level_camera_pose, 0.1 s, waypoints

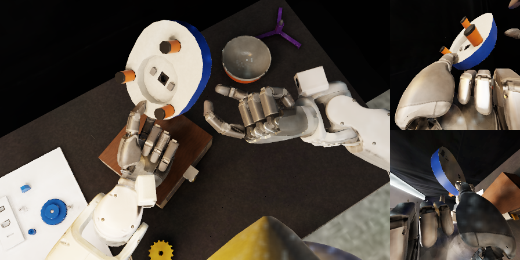R 38 616 255, -83 -14 55, 36 60 71, 48, tips -48 -65 197, -45 -123 201, -22 -78 99, -2 -81 93, 16 -87 81. L -84 677 262, 20 -62 76, 52 73 45, 29, tips -44 77 190, -43 120 197, -20 79 100, 0 81 94, 18 85 83. Camera 955, 0 95 30, 100 0 0
R509654314417486555536560571048t500500500i500500500m500500500r500500500l500500500 L479669315520438576552573545029t500500500i500500500m500500500r500500500l500500500

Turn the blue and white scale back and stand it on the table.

R509654314417486555536560571050 L479669315521439576551573544000t500499500i500499500
